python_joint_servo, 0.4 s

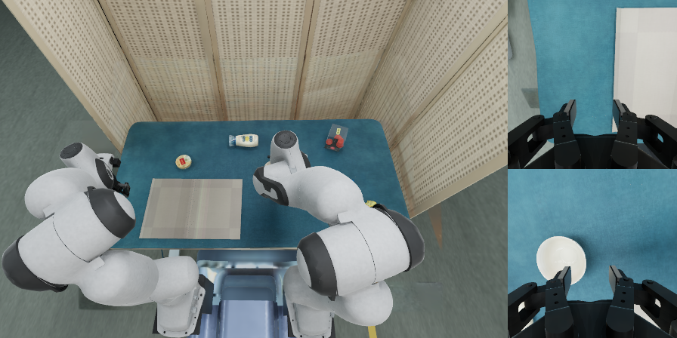R joints -1 -10 17 -152 -3 150 75, 440 -134 192, 16 -3 -99, -97 19 -17, 45. L joints 12 -5 27 -147 3 142 -9, 348 528 169, 1 0 -100, 1 -100 0, 45. Camera -92 -49 1166, 50 2 -87, 3 -100 -1
right.servo_j([-0.014, -0.183, 0.294, -2.645, -0.047, 2.617, 1.301])
right.gripper.move(0.045)
left.servo_j([0.210, -0.094, 0.469, -2.563, 0.054, 2.481, -0.160])
left.gripper.move(0.045)

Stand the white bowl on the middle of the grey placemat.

right.servo_j([-0.054, -0.022, 0.351, -2.586, -0.248, 2.728, 1.547])
left.servo_j([0.236, -0.196, 0.473, -2.506, 0.117, 2.325, -0.175])
left.gripper.move(0.044)
